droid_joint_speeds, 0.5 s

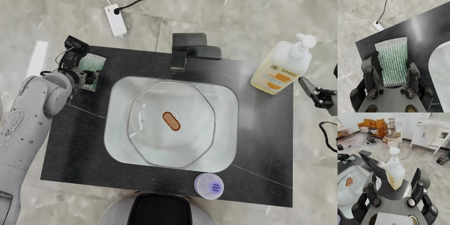R joints -85 -7 73 -103 -17 -13 -8, 511 -340 281, 85 49 -18, 50 -87 0, 102. L joints 64 -61 -70 -74 61 -10 -40, 551 307 20, 64 -16 -75, -33 -94 -7, 68. Camera 231 -4 900, 21 2 -98, 11 -99 0

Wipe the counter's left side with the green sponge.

[0.00, 0.00, 0.00, 0.00, 0.00, 0.00, 0.00, 0.15, 0.50, 0.26, -0.11, -0.50, -0.08, -0.06, 0.09, 0.52]
